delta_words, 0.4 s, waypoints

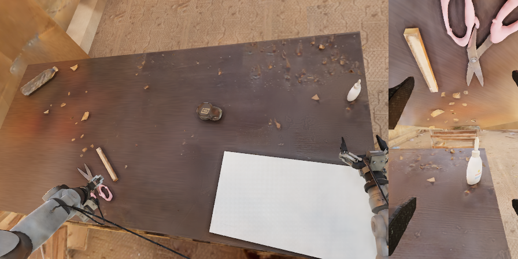R 283 915 338, 2 27 96, 100 2 -3, 100. L -733 933 249, -34 83 44, -79 0 -61, 100. Camera 1018, -27 87 42, 96 29 0

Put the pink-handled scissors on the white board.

L left 21 up 1 near 19 tipnear 1 ccw 1 tipright 1 open 1
